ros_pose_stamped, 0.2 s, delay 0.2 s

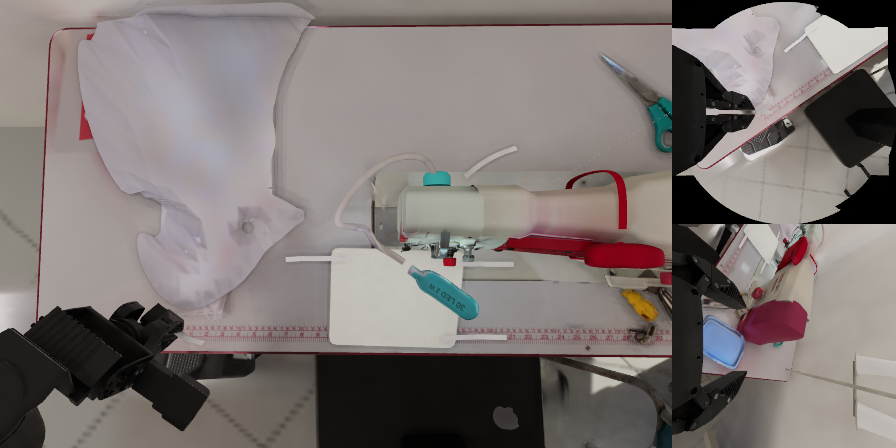R 262 -441 204, 74 32 -59, 38 -92 -2, 108. L 203 455 87, -3 -4 -100, -83 56 0, 9. Camera 301 194 850, 7 3 -100, 1 -100 -3
right_pose: {position: {x: 0.2621, y: -0.4412, z: 0.2043}, orientation: {x: -0.877, y: -0.168, z: -0.440, w: 0.097}}
right_gripper: {position: 0.1080}
left_pose: {position: {x: 0.2028, y: 0.4553, z: 0.0874}, orientation: {x: 0.467, y: -0.884, z: 0.013, w: 0.021}}
left_gripper: {position: 0.0088}

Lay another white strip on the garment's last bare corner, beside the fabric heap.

left_pose: {position: {x: 0.1990, y: 0.4283, z: 0.0875}, orientation: {x: 0.496, y: -0.868, z: 0.016, w: 0.031}}
left_gripper: {position: 0.0000}
